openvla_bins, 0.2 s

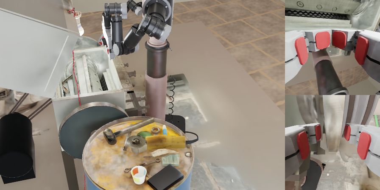R -330 -364 2727, -57 73 37, -25 -59 77, 62. L -207 -254 2295, -2 53 85, -28 -82 50, 0. Base. Head 24 60. Camera 1378, 0 -79 -61

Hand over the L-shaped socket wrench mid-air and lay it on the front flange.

130 125 126 128 128 128 154 128 128 128 128 128 128 0 128 128 128 128 128
